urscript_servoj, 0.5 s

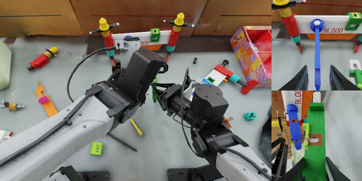R joints 12 57 15 19 -24 78, 287 -70 132, 74 57 -37, -27 -25 -93, 29. L joints -42 82 53 -9 -37 -28, 357 16 184, 86 4 -50, 6 -100 4, 35. Camera 80 6 553, 43 -1 -90, -3 -100 0
servoj([0.2030, 0.9997, 0.2604, 0.3246, -0.4191, 1.3595]) # right
rq_move(179) # right
servoj([-0.7245, 1.4379, 0.9183, -0.1634, -0.6458, -0.4969]) # left
rq_move(165) # left

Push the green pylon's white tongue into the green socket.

servoj([0.0552, 1.1808, 0.2715, 0.6640, -0.6837, 1.4279]) # right
rq_move(255) # right
rq_move(166) # left
